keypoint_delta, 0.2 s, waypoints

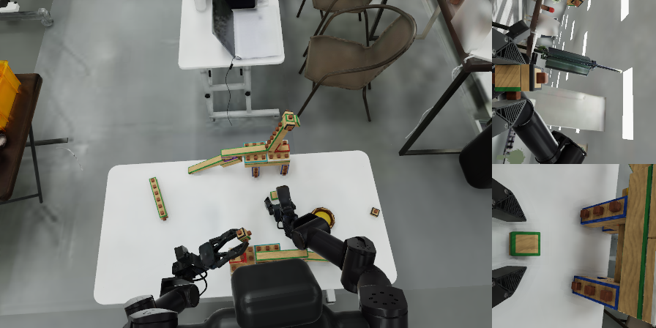R 108 1442 554, -17 71 68, 97 0 23, 56. L -26 1209 320, 86 -36 37, 31 -21 -93, 42. Camera 1464, -1 89 45, 100 1 0

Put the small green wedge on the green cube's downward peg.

R499502503540501509462500491 L500500500487509539513491460
